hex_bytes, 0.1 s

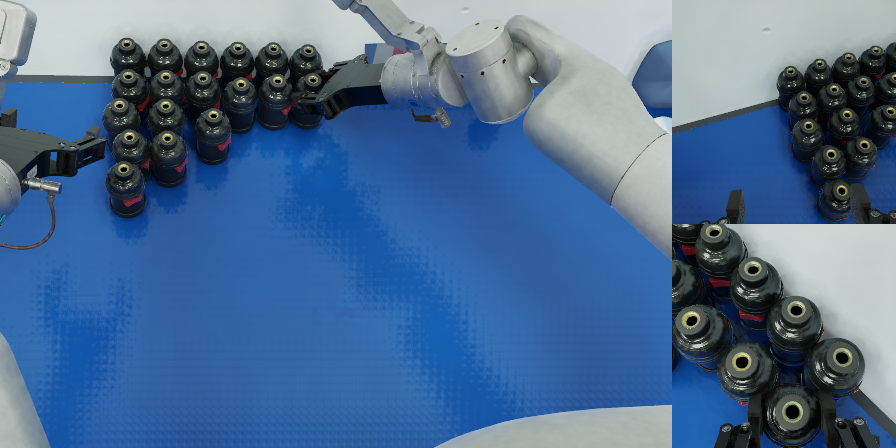R 93 797 620, -58 71 41, 58 0 82, 36. L -165 680 453, 14 59 80, 99 -2 -16, 71. Camera 857, 13 87 48, 99 -15 0

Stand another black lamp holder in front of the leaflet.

7DB82E7758008008009D5800800800800800800000
